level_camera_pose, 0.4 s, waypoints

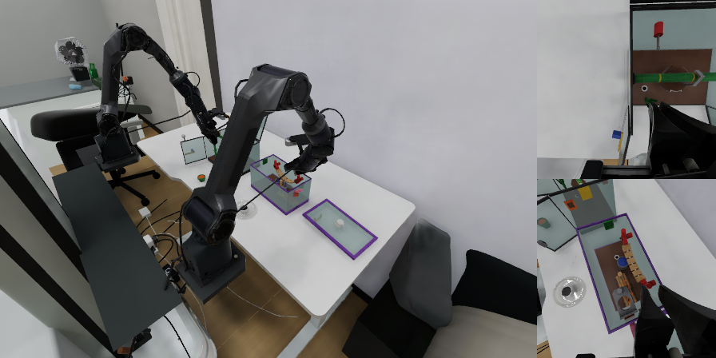R 111 513 708, -17 83 53, 95 -1 32, 21. L -237 543 971, 20 96 20, 69 0 -72, 8. Camera 653, 0 61 79, 100 0 0
R528628427483583553595499532021 L441636493520596520569500428008

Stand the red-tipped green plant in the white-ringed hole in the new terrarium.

L443637495520596520569501427000
